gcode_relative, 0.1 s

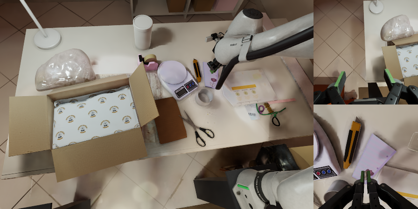R 562 -444 70, 0 2 -100, 29 -96 -2, 10. L 352 542 412, 49 1 -87, 1 -100 0, 91. Camera 109 -14 809, 37 -13 -92, -16 -98 8

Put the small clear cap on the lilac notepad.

T1 G91 G1 X0.4 Y-0.4 Z-6.3 A0.0 B0.0 C0.0 S0.0
T2 G91 G1 X0.0 Y0.0 Z0.0 A0.0 B0.0 C0.0 S90.7
